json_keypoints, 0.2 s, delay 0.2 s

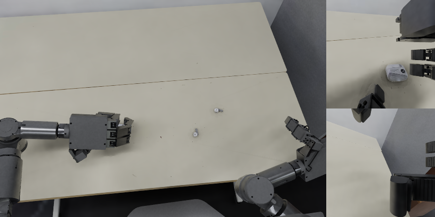R 358 -436 122, 94 -2 -35, 14 94 31, 124, tips -61 -28 152, -103 -170 146, -79 -190 142, -6 -90 64. L 453 179 58, 51 3 -86, 24 -96 11, 69, tips -59 73 136, -71 149 129, -49 176 130, -11 105 32. Camera 58 47 887, 48 -6 -88, -12 -99 0
{"right": {"points": [245.6, -433.5, 163.7, 348.0, -503.8, 99.3, 368.0, -368.4, 144.1], "thumb": [-60.5, -28.3, 151.9], "index": [-102.8, -169.5, 145.9], "middle": [-78.6, -190.3, 142.1], "ring": [-5.7, -90.0, 63.7]}, "left": {"points": [390.9, 176.3, 160.7, 463.2, 136.4, 62.8, 442.0, 222.6, 52.8], "thumb": [-58.7, 73.1, 135.7], "index": [-70.8, 149.2, 128.7], "middle": [-49.2, 176.0, 130.0], "ring": [-11.1, 104.9, 32.5]}}

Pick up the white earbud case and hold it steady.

{"right": {"points": [245.7, -433.2, 163.7, 348.1, -503.6, 99.4, 368.1, -368.2, 144.1], "index": [-102.8, -169.6, 145.9]}, "left": {"points": [398.3, 163.8, 164.1, 469.9, 123.9, 65.5, 447.9, 210.9, 55.7], "ring": [-11.2, 104.9, 32.3]}}
